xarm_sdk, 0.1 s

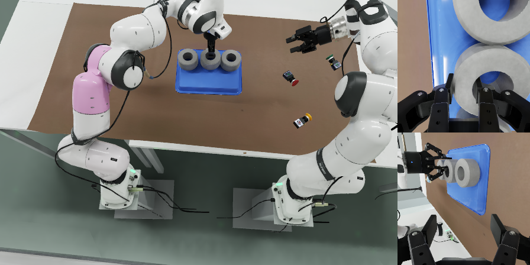R 562 -317 210, -6 85 -53, 3 -52 -85, 72. L 610 23 75, 0 -2 -100, -100 -9 0, 30. Camera -214 19 1117, 35 2 -94, 9 -100 1
right.set_servo_cartesian([561.9, -317.0, 209.8, -121.7, 0.1, 3.7])
right.set_gripper_position(700)
left.set_servo_cartesian([610.4, 23.3, 74.9, 180.0, -1.2, -85.0])
left.set_gripper_position(295)

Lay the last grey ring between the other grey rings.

right.set_servo_cartesian([561.7, -317.3, 209.5, -121.7, 0.1, 3.7])
right.set_gripper_position(695)
left.set_servo_cartesian([619.4, 30.9, 76.1, 180.1, 0.2, -85.9])
left.set_gripper_position(0)
